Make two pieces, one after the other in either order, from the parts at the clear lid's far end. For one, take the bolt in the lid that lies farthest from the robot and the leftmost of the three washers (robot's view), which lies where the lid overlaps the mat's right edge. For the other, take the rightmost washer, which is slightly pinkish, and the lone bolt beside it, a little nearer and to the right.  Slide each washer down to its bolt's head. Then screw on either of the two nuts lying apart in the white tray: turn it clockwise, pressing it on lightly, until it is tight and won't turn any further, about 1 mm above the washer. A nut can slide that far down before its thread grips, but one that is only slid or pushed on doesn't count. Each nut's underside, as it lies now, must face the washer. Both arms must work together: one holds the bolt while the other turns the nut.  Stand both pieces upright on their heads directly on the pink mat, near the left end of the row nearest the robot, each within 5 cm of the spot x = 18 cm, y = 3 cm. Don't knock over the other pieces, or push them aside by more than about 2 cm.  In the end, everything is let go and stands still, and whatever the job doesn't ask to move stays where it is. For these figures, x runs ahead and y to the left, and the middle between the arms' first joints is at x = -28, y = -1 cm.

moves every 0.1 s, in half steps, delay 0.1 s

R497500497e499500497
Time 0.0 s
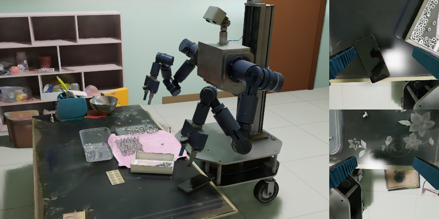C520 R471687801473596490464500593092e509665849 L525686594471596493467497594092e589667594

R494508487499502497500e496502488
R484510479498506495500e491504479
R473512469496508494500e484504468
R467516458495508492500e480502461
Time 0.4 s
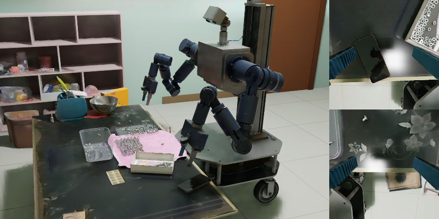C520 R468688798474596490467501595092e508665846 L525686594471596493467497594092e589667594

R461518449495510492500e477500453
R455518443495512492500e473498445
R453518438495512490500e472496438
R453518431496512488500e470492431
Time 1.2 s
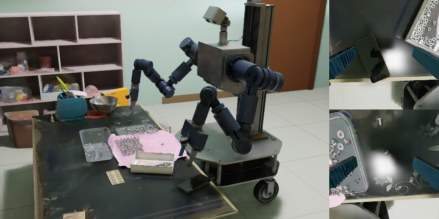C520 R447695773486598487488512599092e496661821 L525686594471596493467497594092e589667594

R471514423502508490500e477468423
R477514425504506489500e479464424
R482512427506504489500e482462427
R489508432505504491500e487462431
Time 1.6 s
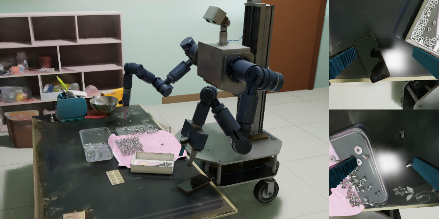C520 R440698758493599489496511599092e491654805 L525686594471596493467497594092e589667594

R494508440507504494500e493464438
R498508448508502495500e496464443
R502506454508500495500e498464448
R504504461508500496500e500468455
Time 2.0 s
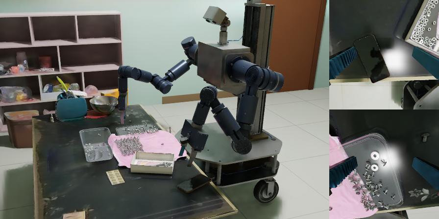C520 R437700746498600494499506600092e488646792 L525686594471596493467497594092e589667594

R505504470507500498500e503474463
R506504477505500498500e505480470
R508502484e504484478
R506502489503498499500e503490486
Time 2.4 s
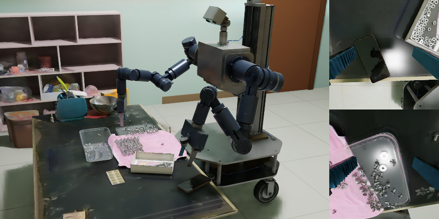C520 R438700740499600498500502600092e488641785 L525686594471596493467497594092e589667594

R506504496e501494492
R505502498
R505502498
R505502498
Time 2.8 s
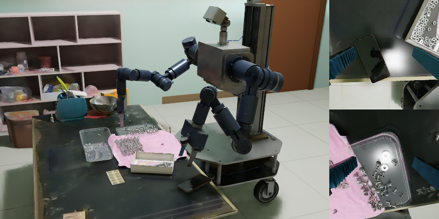C520 R438700740500600499500501600092e489640784 L525686594471596493467497594092e589667594

R505504498
hold
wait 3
R499508502500500500460
R499514502500500500460
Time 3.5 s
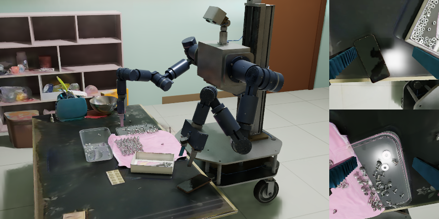C520 R438700739499600499500501600082e489640784 L525686594471596493467497594092e589667594

R499516502502500501460
R499516502500500500472
R499514502500500500488
R499512502
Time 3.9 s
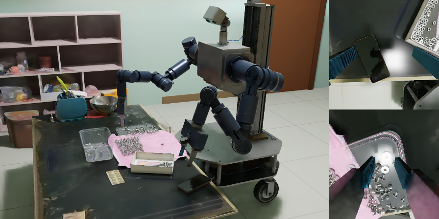C520 R438703739499600499500501600031e489641784 L525686594471596493467497594092e589667594

R500510500
R500510500
R499510502
R499508502
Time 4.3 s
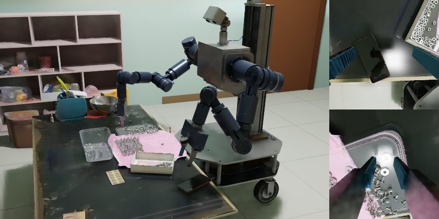C520 R438705739499600499500501600029e490641784 L525686594471596493467497594092e589667594

R500506500
R499506502
R499506502
R500506500
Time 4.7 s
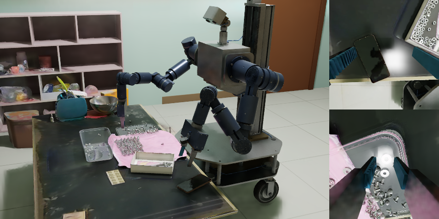C520 R438707740499600499500501600029e490642784 L525686594471596493467497594092e589667594

R500506500
R500504500
R500504500
R500506500
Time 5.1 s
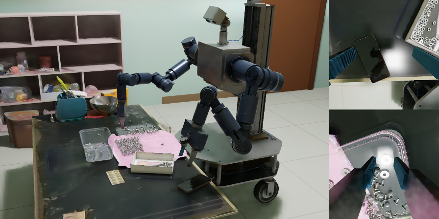C520 R438708740499600499500501600029e490642784 L525686594471596493467497594092e589667594

R499506502
R499504502
R500504500
R500506500
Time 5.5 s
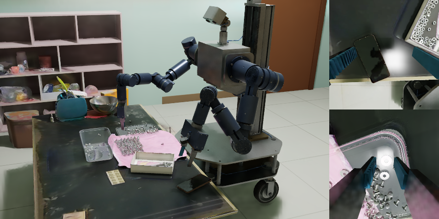C520 R437709740499600499500501600029e490642784 L525686594471596493467497594092e589667594

R499506502
hold
hold
hold
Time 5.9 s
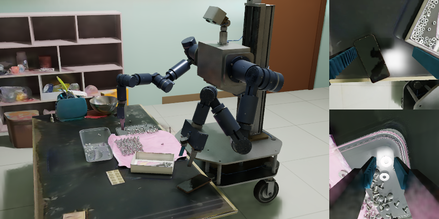C520 R437710740499600499499501600029e490643784 L525686594471596493467497594092e589667594

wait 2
R500502500
R500504500
R499504502
R499506502
R499506502
R500504500
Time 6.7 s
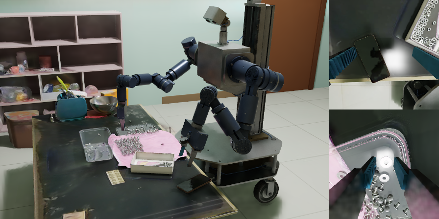C520 R437711740499600499499501600029e490643784 L525686594471596493467497594092e589667594

R500504500
R497504501
R497504501
R500504500
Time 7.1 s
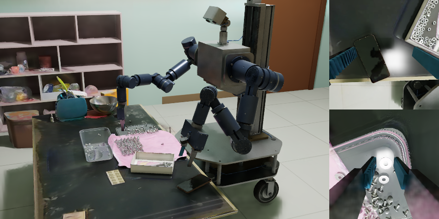C520 R437711740499600499499501600029e490643784 L525686594471596493467497594092e589667594

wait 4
R497502501
R497504503
R497504501
R497504501
R497504501
R497504501
hold
hold
hold
R498504499
hold
hold
R497504501
R497504501
R497504501
R497504501
R497504501500500500483
R498504499500500500483
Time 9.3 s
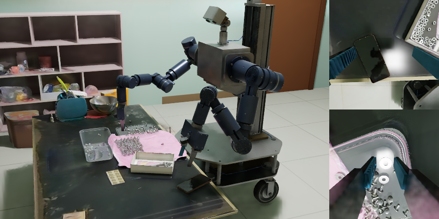C520 R437711740499600500499500600025e490643784 L525686594471596493467497594092e589667594

R498502499500500500492
R504504501500500500492
R500500500500500500492
R500500500
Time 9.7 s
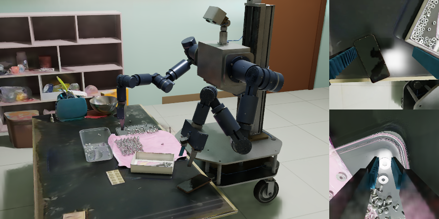C520 R437711740499600499499501600020e490643784 L525686594471596493467497594092e589667594

R499506502
hold
hold
hold
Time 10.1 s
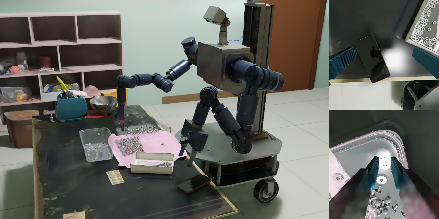C520 R437711741499600500500500600020e490643784 L525686594471596493467497594092e589667594

R500488500
R500476500
R500472500
R500472500
R498472499
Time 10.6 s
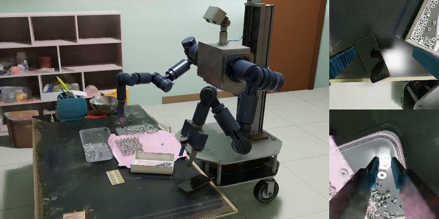C520 R437707741499600500499500600020e490642784 L525686594471596493467497594092e589667594

R500480500
R500492500
hold
hold
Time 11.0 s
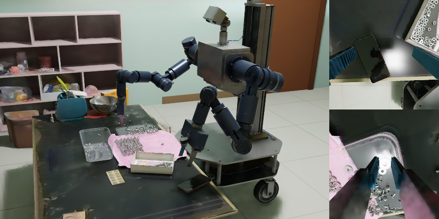C520 R437703741499600500499500600020e489641784 L525686594471596493467497594092e589667594

hold
R501500496e502502501
R503500491497504501490e503502499
R507498481497508501490e503502497
R513498471499512502490e505496491
R518500464499516504490e507498488
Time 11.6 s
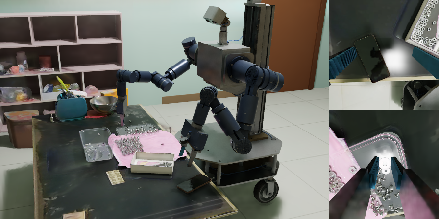C520 R438703738498600499506501600020e489641783 L525686594471596493467497594092e589667594

R523500455497518503490e509498486
R529500451497520501490e511496483
R533502446497522501490e511494481
R539502442495524502490e513496481
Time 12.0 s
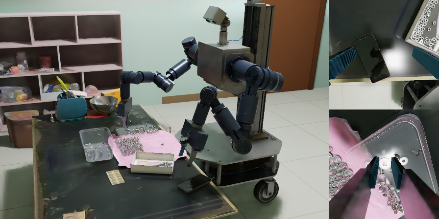C520 R443703728496600497520503598020e491640780 L525686594471596493467497594092e589667594

R544502439495526502490e516498480
R548504439496528500490e515494478
R553504439496528500490e517492477
R556506440496528500490e517494477
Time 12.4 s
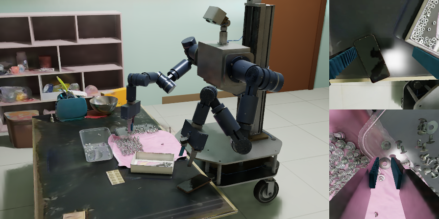C520 R453703715494600495542507591020e494639776 L525686594471596493467497594092e589667594

R560506441496528499490e519494477
R563506446494528498490e519494477
R563508451494528498490e518496481
R562510455497526497490e519492477
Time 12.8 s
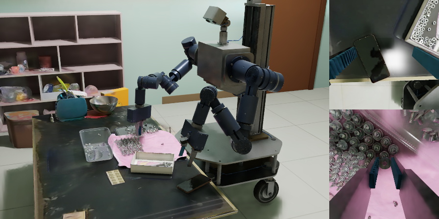C520 R468705702494599492564510576020e499637770 L525686594471596493467497594092e589667594

R560508458497526497490e519492477
R556508463497524497490e518494481
R552510470497522497490e517494483
R548508475499520497490e514496486
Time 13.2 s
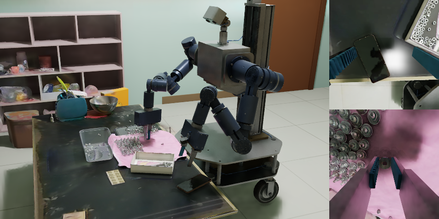C520 R479707694495599491576510564020e502636767 L525686594471596493467497594092e589667594

R540508479499516497490e514494486
R532506482499512497490e510496491
R523504489501508498490e507498492
R513502494500506500490e503500497
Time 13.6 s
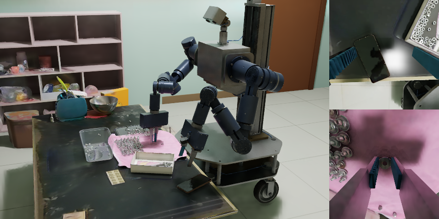C520 R487709690496599491583508555020e504636765 L525686594471596493467497594092e589667594

R505500498e499502502
hold
hold
hold
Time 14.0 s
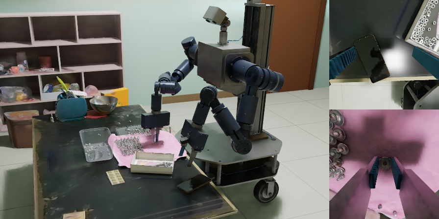C520 R489709689496599491584509553020e505635764 L525686594471596493467497594092e589667594

hold
R500504500
R500506500
R500504500
R500504500
R500506500
R500506500
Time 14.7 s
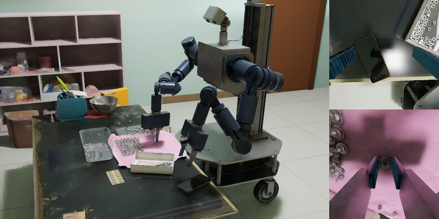C520 R489709689496599490585509553020e505636764 L525686594471596493467497594092e589667594

R500504500
R500504500
hold
R500504500
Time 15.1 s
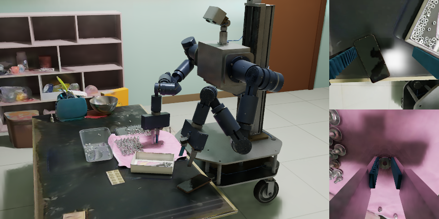C520 R488710689496599491585509553020e506636764 L525686594471596493467497594092e589667594

R500506500
R500504500
R500504500
R500504500
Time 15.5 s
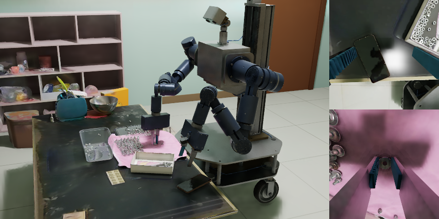C520 R488711689496599491585509552020e506636764 L525686594471596493467497594092e589667594

hold
hold
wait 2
R500502500500500500514
R500500500500500500507
